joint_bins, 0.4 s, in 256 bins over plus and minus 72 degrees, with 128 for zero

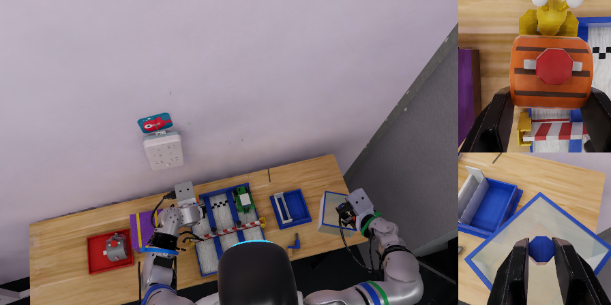R joints -28 -76 68 31 75 -14 31, 298 -291 107, 64 38 -66, 51 -86 0, 20. L joints -39 21 -15 17 -91 59 66, 312 136 80, 33 4 -94, 20 -98 3, 51. Camera -32 31 1159, 44 -1 -90, -5 -100 -1

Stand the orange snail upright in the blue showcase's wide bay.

128 128 128 126 128 128 126 0 128 128 128 128 128 128 128 28
